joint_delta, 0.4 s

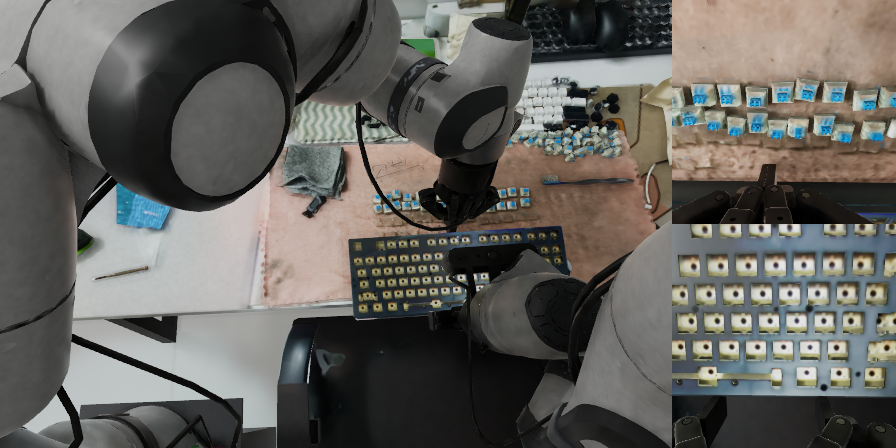R joints 77 24 -11 -170 12 198 53, 184 -111 8, 17 1 -99, 2 -100 -1, 72. L joints -24 47 -26 -104 7 132 -52, 335 -105 22, -35 1 -94, 1 -100 -2, 0. Camera 49 96 811, 35 -1 -94, -4 -100 -1

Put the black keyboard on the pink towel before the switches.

R501500493495508520502501 L501526491520489493508499
